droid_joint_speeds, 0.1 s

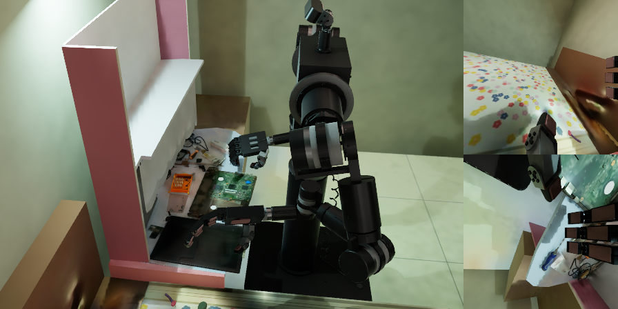R joints 91 -69 -143 -96 -70 39 62, 297 -279 47, 31 56 -77, 81 -58 -9, 63, tips -28 91 162, -17 153 179, -27 179 158, -23 198 130. L joints 105 66 125 119 80 -55 149, 274 492 222, 54 2 -84, -54 -76 -36, 122, tips -34 -91 164, 70 -223 214, 65 -250 188, 62 -267 155. Camera 117 1550 1361, 12 -82 -56, -99 -14 0

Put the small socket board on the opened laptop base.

[0.23, 0.12, -0.64, 0.41, -1.10, 0.39, 1.30, 0.46, 0.000, 0.000, 0.000, 0.000, 0.000, 0.000, 0.000, 0.000, 0.000, 0.000, 0.000, 0.000, 0.00, 0.00, 0.00, 0.00, 0.00, 0.00, 0.00, 0.00, 0.000, 0.000, 0.000, 0.000, 0.000, 0.000, 0.000, 0.000, 0.000, 0.000, 0.000, 0.000]
